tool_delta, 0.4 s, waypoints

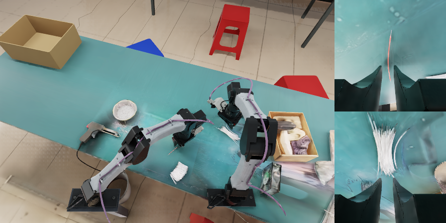R 332 904 470, 0 100 3, 70 -2 72, 16. L 51 960 385, -1 100 0, 62 0 -79, 17. Camera 978, 0 85 53, 100 0 0

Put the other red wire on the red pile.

R500500500500500499501 L497500506499499500501
